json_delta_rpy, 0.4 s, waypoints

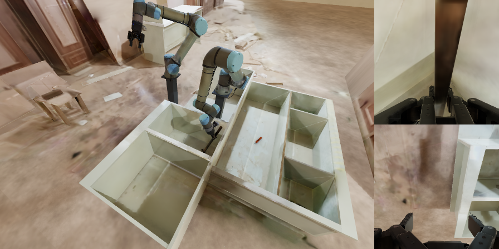R 371 -363 881, 48 1 -87, 1 100 2, 87. L 429 415 266, -27 28 -92, 60 79 7, 21. Camera 1253 590 1354, -58 -32 -75, -48 88 0

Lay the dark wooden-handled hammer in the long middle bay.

{"left": {"position": {"x": 25.5, "y": -0.6, "z": 102.2}, "rotation": {"roll": -6.6, "pitch": -12.6, "yaw": 9.2}, "grip": 0.00}}
